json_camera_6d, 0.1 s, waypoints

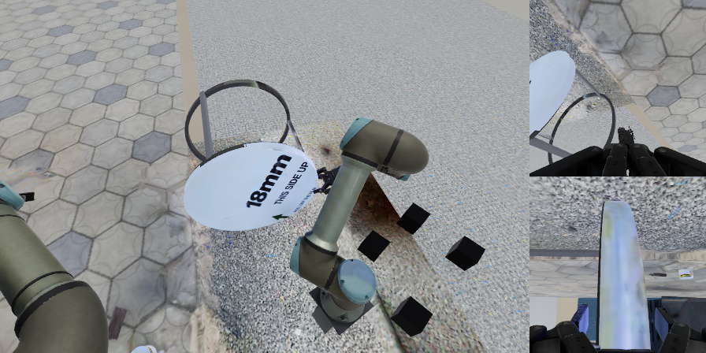R 230 47 1297, -91 40 13, 24 74 -63, 71. L -658 56 736, 21 -9 97, -96 -22 19, 1. Camera 1321, 0 -63 -77
{"right": {"position": [0.230, 0.047, 1.297], "rotation": [0.344, 0.540, 0.768, 0.237, 0.742, -0.627], "gripper": 0.071}, "left": {"position": [-0.658, 0.056, 0.736], "rotation": [-0.203, 0.971, 0.129, -0.957, -0.225, 0.185], "gripper": 0.001}}

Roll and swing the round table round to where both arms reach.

{"right": {"position": [0.206, 0.037, 1.276], "rotation": [0.373, 0.525, 0.765, 0.236, 0.744, -0.625], "gripper": 0.071}, "left": {"position": [-0.658, 0.056, 0.736], "rotation": [-0.209, 0.969, 0.132, -0.953, -0.232, 0.195], "gripper": 0.000}}
